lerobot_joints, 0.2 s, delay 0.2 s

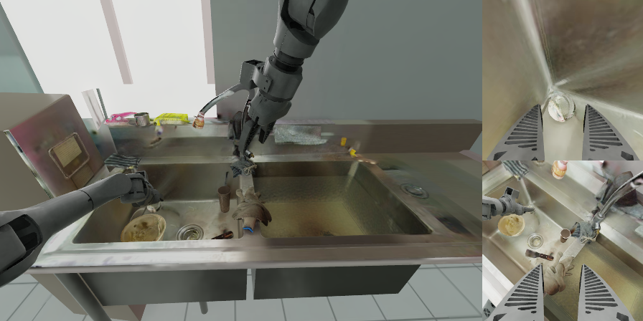R joints 90 -26 -120 -93 147 -60 -23, 552 -4 235, 39 21 -90, 67 -74 11, 69. L joints 2 50 60 -66 -94 27 35, 740 448 -157, 63 23 -74, 35 -94 0, 80. Base. Camera 45 27 474, 86 0 -50, 1 -100 1
{"right_j1.pos": 90.4, "right_j2.pos": -26.3, "right_j3.pos": -120.2, "right_j4.pos": -92.7, "right_j5.pos": 147.5, "right_j6.pos": -60.4, "right_j7.pos": -22.7, "right_grip.pos": 58, "left_j1.pos": 2.1, "left_j2.pos": 49.9, "left_j3.pos": 59.6, "left_j4.pos": -65.9, "left_j5.pos": -93.6, "left_j6.pos": 26.9, "left_j7.pos": 35.1, "left_grip.pos": 67, "forward.pos": 0.0, "left.pos": 0.0, "turn_left.pos": 0.0}

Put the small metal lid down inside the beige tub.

{"right_j1.pos": 90.4, "right_j2.pos": -26.3, "right_j3.pos": -120.2, "right_j4.pos": -92.7, "right_j5.pos": 147.5, "right_j6.pos": -60.4, "right_j7.pos": -22.7, "right_grip.pos": 59, "left_j1.pos": 2.1, "left_j2.pos": 49.4, "left_j3.pos": 59.7, "left_j4.pos": -64.8, "left_j5.pos": -93.6, "left_j6.pos": 26.8, "left_j7.pos": 34.9, "left_grip.pos": 66, "forward.pos": 0.0, "left.pos": 0.0, "turn_left.pos": 0.0}
